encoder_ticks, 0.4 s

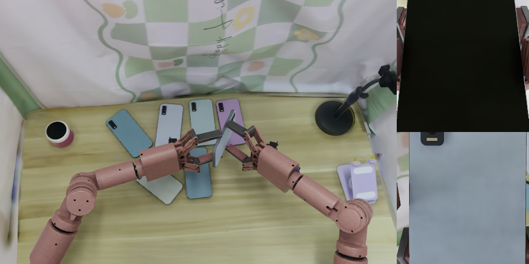R joints -98 110 102 -125 47 65 50, 446 -75 181, 65 70 -30, -37 -5 -93, 79. L joints -94 -113 114 -107 -44 47 -61, 419 -53 189, 31 -95 -7, 36 5 93, 70. Camera 144 -2 1015, 35 0 -94, 0 -100 0
935,3298,3204,624,2587,2783,2618,79,974,761,3344,826,1547,2579,1354,70

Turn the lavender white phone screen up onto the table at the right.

924,3289,3221,591,2601,2807,2633,81,973,770,3340,826,1535,2580,1359,55
